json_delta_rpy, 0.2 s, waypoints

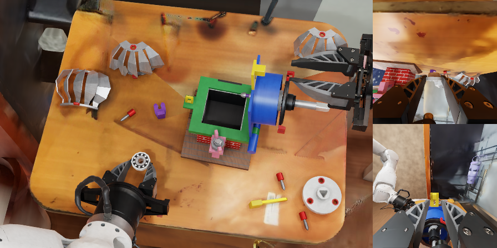R 449 -156 255, 23 97 -11, 97 -23 0, 27. L 388 94 49, 83 -20 -53, 19 98 -6, 32. Camera 95 19 924, 39 -1 -92, -2 -100 0

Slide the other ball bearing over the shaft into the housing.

{"right": {"position": {"x": -0.4, "y": -6.7, "z": 3.5}, "rotation": {"roll": -3.5, "pitch": 0.5, "yaw": 0.0}, "grip": 0.34}, "left": {"position": {"x": 3.1, "y": -4.1, "z": 15.2}, "rotation": {"roll": -3.0, "pitch": 1.1, "yaw": 0.9}, "grip": 0.27}}
